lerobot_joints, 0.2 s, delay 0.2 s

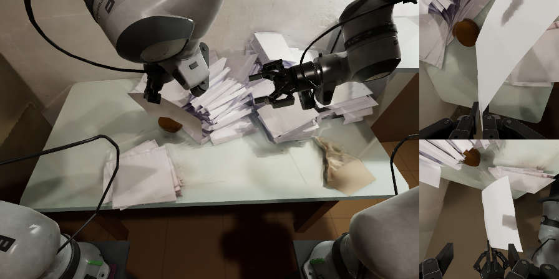R joints 10 -2 -15 -143 74 98 22, 421 -136 287, -4 96 -28, -96 -12 -27, 75. L joints -13 -25 -30 -140 21 112 36, 361 149 323, 28 43 -86, -95 0 -31, 10. Camera -101 -2 715, 62 -1 -78, -1 -100 1
{"right_j1.pos": 9.6, "right_j2.pos": -1.9, "right_j3.pos": -14.5, "right_j4.pos": -143.1, "right_j5.pos": 74.0, "right_j6.pos": 98.4, "right_j7.pos": 21.8, "right_grip.pos": 85, "left_j1.pos": -13.3, "left_j2.pos": -24.7, "left_j3.pos": -30.2, "left_j4.pos": -139.7, "left_j5.pos": 20.5, "left_j6.pos": 112.1, "left_j7.pos": 35.7, "left_grip.pos": 11}

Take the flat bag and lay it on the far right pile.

{"right_j1.pos": 12.2, "right_j2.pos": 9.7, "right_j3.pos": -11.9, "right_j4.pos": -144.1, "right_j5.pos": 94.4, "right_j6.pos": 91.4, "right_j7.pos": 24.3, "right_grip.pos": 79, "left_j1.pos": -9.5, "left_j2.pos": -2.0, "left_j3.pos": -27.7, "left_j4.pos": -111.4, "left_j5.pos": 21.5, "left_j6.pos": 96.1, "left_j7.pos": 51.5, "left_grip.pos": 0}
